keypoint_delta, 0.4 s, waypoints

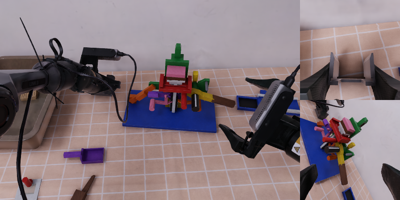R 171 383 339, -47 27 84, 45 -75 49, 100. L -161 515 545, 7 77 64, 99 0 -12, 56. Camera 543, -2 73 68, 100 3 0

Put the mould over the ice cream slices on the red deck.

R500500500498504498502497502 L500498501491499501510499498
